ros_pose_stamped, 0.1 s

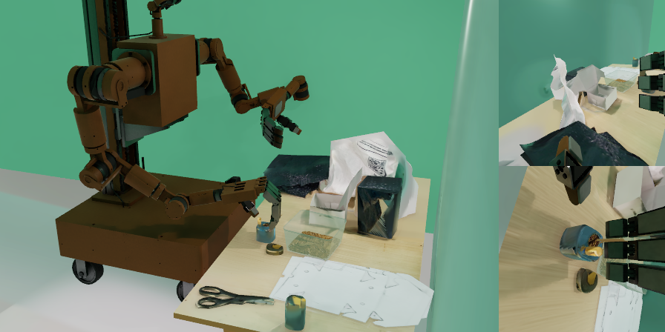R 426 -68 77, 9 18 -98, -81 58 3, 54, tips -133 -48 136, -154 -112 132, -130 -138 128, -108 -165 117. L 411 432 268, 93 2 -36, 15 -93 32, 121, tips -131 38 143, -217 178 106, -192 209 104, -162 233 93. Camera 982 -1742 915, -32 88 -34, 94 34 0
right_pose: {position: {x: 0.4259, y: -0.0680, z: 0.0771}, orientation: {x: -0.454, y: 0.885, z: 0.057, w: 0.082}}
right_gripper: {position: 0.0543}
right_thumb: {thumb_x: -0.1326, thumb_y: -0.0479, thumb_z: 0.1355}
right_index: {index_x: -0.1542, index_y: -0.1115, index_z: 0.1321}
right_middle: {middle_x: -0.1300, middle_y: -0.1383, middle_z: 0.1275}
right_ring: {ring_x: -0.1078, ring_y: -0.1653, ring_z: 0.1174}
left_pose: {position: {x: 0.4114, y: 0.4320, z: 0.2678}, orientation: {x: 0.810, y: 0.155, z: 0.558, w: 0.094}}
left_gripper: {position: 0.1210}
left_thumb: {thumb_x: -0.1314, thumb_y: 0.0377, thumb_z: 0.1431}
left_index: {index_x: -0.2168, index_y: 0.1781, index_z: 0.1064}
left_middle: {middle_x: -0.1922, middle_y: 0.2094, middle_z: 0.1039}
left_ring: {ring_x: -0.1619, ring_y: 0.2333, ring_z: 0.0928}

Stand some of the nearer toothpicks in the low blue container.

right_pose: {position: {x: 0.4248, y: -0.0689, z: 0.0752}, orientation: {x: -0.454, y: 0.885, z: 0.055, w: 0.092}}
right_gripper: {position: 0.0538}
right_thumb: {thumb_x: -0.1323, thumb_y: -0.0476, thumb_z: 0.1359}
right_index: {index_x: -0.1541, index_y: -0.1114, index_z: 0.1321}
right_ring: {ring_x: -0.1080, ring_y: -0.1656, ring_z: 0.1174}
left_thumb: {thumb_x: -0.1316, thumb_y: 0.0376, thumb_z: 0.1432}
left_index: {index_x: -0.2160, index_y: 0.1776, index_z: 0.1071}
left_middle: {middle_x: -0.1915, middle_y: 0.2089, middle_z: 0.1046}
left_ring: {ring_x: -0.1613, ring_y: 0.2328, ring_z: 0.0934}
